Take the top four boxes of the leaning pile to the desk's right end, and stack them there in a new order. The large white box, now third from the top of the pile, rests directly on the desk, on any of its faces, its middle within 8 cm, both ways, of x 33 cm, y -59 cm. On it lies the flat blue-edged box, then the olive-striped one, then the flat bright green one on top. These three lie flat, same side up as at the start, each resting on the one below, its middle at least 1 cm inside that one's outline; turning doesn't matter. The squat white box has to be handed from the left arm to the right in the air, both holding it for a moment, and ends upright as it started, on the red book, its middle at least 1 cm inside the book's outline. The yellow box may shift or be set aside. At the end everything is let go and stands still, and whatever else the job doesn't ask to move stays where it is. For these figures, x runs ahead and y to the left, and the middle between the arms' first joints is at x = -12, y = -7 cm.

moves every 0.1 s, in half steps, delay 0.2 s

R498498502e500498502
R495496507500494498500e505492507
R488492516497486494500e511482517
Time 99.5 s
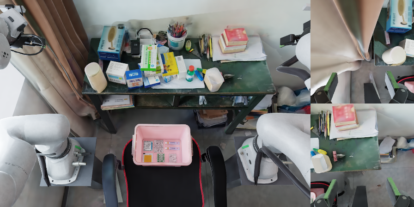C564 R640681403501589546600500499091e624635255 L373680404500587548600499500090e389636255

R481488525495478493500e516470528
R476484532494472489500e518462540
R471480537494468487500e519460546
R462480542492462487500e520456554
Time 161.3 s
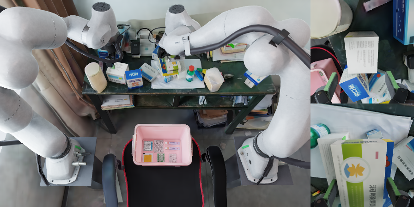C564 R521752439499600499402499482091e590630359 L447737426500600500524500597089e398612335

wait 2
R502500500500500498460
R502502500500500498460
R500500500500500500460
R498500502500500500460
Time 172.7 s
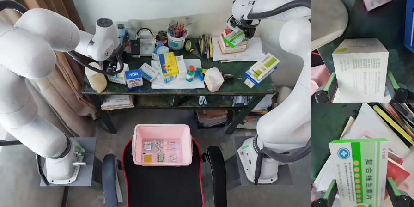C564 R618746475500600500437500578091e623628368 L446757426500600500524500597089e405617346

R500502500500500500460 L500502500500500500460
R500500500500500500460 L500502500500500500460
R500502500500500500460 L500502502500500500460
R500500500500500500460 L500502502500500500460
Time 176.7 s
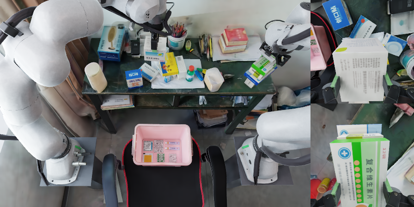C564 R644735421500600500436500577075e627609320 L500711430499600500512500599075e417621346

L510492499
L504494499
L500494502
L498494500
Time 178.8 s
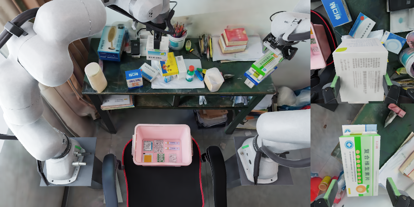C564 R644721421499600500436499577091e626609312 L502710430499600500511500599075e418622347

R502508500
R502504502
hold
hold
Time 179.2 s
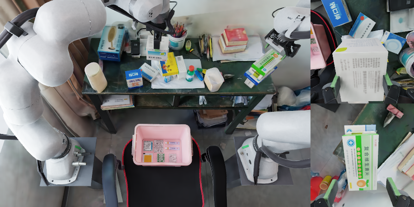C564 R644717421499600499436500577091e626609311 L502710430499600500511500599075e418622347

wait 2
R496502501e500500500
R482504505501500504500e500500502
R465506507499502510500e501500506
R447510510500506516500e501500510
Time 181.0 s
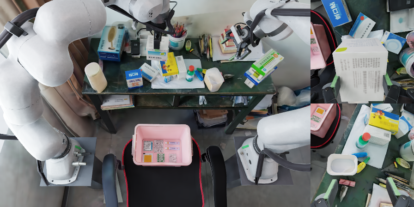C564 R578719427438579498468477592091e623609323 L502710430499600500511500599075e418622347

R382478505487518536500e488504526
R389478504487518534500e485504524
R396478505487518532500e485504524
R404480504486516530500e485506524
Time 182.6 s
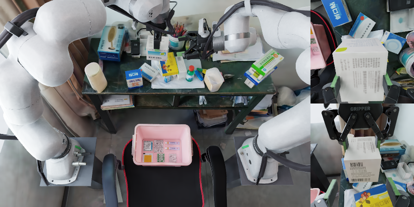C564 R523709427406531511512500599091e615612336 L502710430499600500511500599075e418622347

hold
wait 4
R475512506
R449522509
R439530511
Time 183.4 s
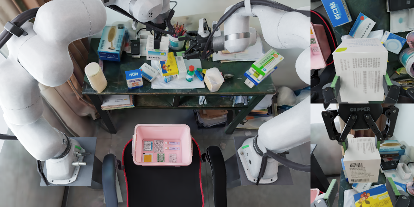C564 R521709428405530511512500599091e614613337 L502710430499600500511500599075e418622347

R465518509
R479506507
R476504503502500502500
R468510503
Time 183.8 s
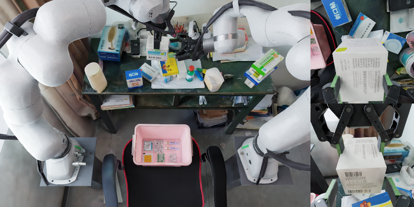C564 R512714430405530511511500599091e610615343 L502710430499600500511500599075e418622347

R480510505
R489502506
R488500502
R486504500
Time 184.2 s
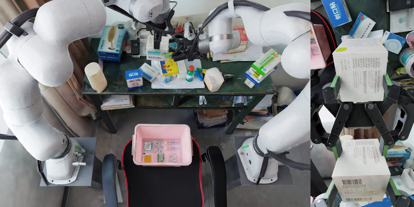C564 R508715430405529511511499599091e609616346 L502710430499600500511500599075e418622347

R486506502
R486504504
R486504504
R490504501
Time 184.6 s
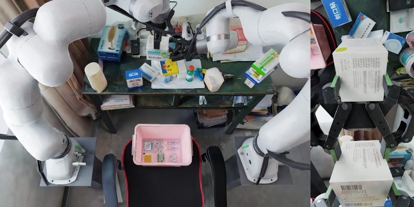C564 R505716430405529511511499599091e608617346 L502710430499600500511500599075e418622347

R496502501500500500460
R500498500500500500460
R500498500500500500460
R500498500500500500460
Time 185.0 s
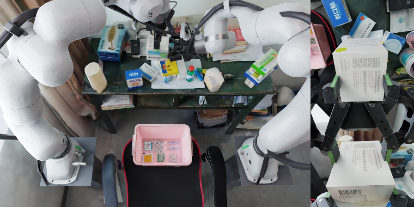C564 R504717430405530511511499599078e607617347 L502710430499600500511500599075e418622347

R500498500500500500460
R500498500500500500460
R500498500500500500460
hold
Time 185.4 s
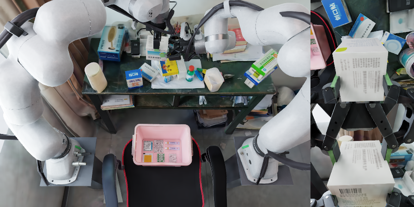C564 R504716431405529511511499599076e607617347 L502710430498600500511500599075e418622347

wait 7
L502500498500498498515
L502498498500498498515
L500498498500500500515
L496498501500502502509
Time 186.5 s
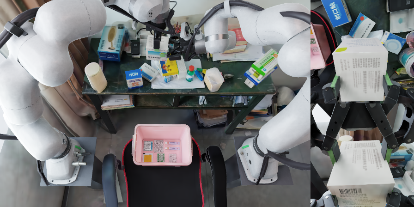C564 R504716430405530511511499599076e607617347 L502710430499600500511500599078e418622347

L487454506
L487406508
L468382501
L449396499
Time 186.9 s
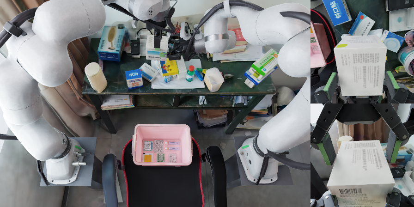C564 R504716431405530511511499599076e607617347 L502700431500600500511500599090e417621346

L464454501
L490490499
L506512499
L503506504
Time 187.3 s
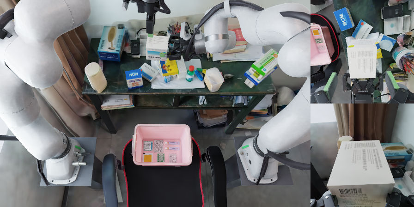C564 R504716431405529511511499599076e607617347 L496687430499600500511500599090e413618343

L496496503
hold
hold
hold
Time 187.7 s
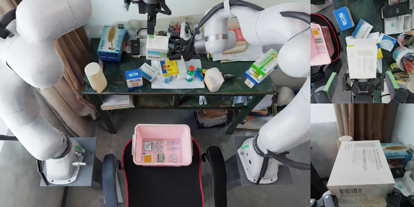C564 R504716430405529511511499599076e607617347 L496687430499600500511500599090e413618343

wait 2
R512498516e503502504
R545494560502504502490e513506518
R598488615503508506490e528514540
R654486655503510508490e547520558
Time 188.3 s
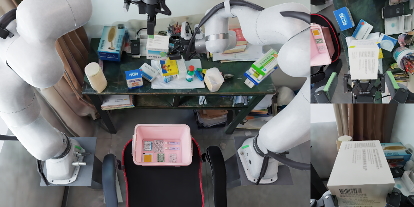C564 R507716435405529512513498599076e610618350 L496687430499600500511500599090e413618343

R706492664503510506490e562526564
R744498650502510502490e575530560
R770506620500510498490e588532552
R783514582497510496490e595532541
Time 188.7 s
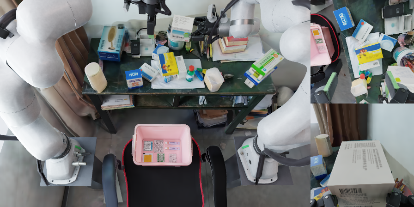C564 R542714465406525522521496598076e619622359 L496687430499600500511500599090e413618343

R771520543493508497490e593532529
R732524513491506495490e582530518
R675522495491504495490e564524509
R598512492495502497490e537514503
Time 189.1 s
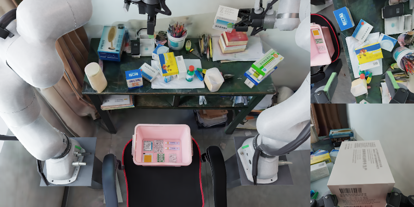C564 R608718480409529530530498595076e638628366 L496687430499600500511500599090e413618343

R530504496e512504500
R494502503
R494502503
hold
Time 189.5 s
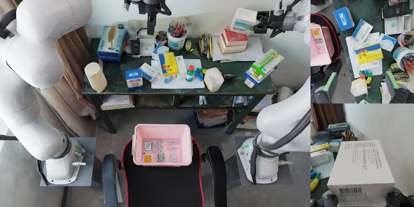C564 R621720479409530530531500595076e645631367 L496687430499600500511500599090e413618343

R504498499
hold
hold
hold
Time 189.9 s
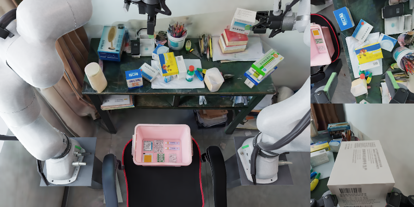C564 R620720479410530530531500595076e645631367 L496687430499600500511500599090e413618343

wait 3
R502524500
R502544500
R500552500
R501538504
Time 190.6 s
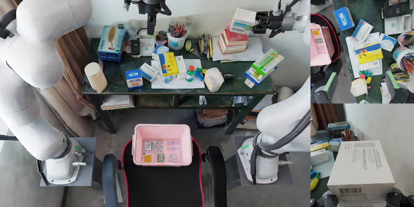C564 R621723479410531530531500595076e645631368 L496687430499600500511500599090e413618343

R501522504
R500518502
R500518502
R500516502
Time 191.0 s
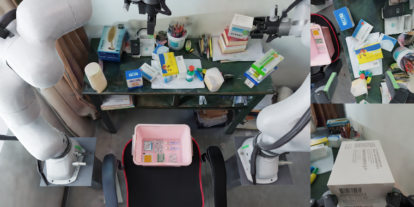C564 R621730479410531529531500595076e646635371 L496687430499600500511500599090e413618343

R500514502
R500514502
R500514502
R500512502
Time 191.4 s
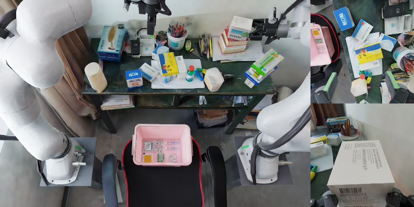C564 R621733478410531529531500595076e647636372 L496687430499600500511500599090e413618343

R500506502
hold
hold
hold
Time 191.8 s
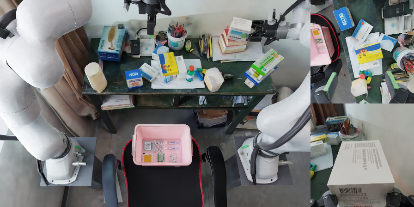C564 R621735479410531530531500595076e647637373 L496687430499600500511500599090e413618343

hold
R500500500500500500515
R502500500500500500515
R502500500500500500515
R502500500500500500509
R527488490
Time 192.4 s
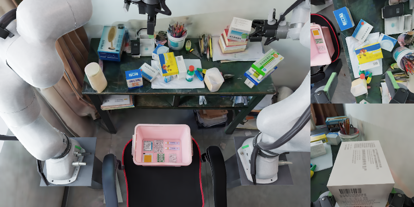C564 R621735479410531530531500595091e648637373 L496687430499600500511500599090e413618343

R554478480
R565470474
R540480482
R532462485
